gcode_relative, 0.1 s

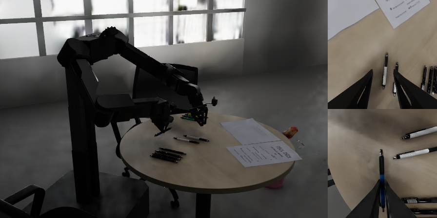R 404 -65 60, -5 36 -93, 94 -30 -16, 10. L 581 38 86, 37 -18 -91, -4 -98 18, 47. Camera 993 -1665 797, -32 88 -34, 94 34 0

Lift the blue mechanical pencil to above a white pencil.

T1 G91 G1 X5.8 Y2.3 Z3.2 A0.7 B1.9 C-3.6 S4.0
T2 G91 G1 X-0.2 Y6.0 Z8.2 A-3.6 B-0.1 C1.6 S48.0
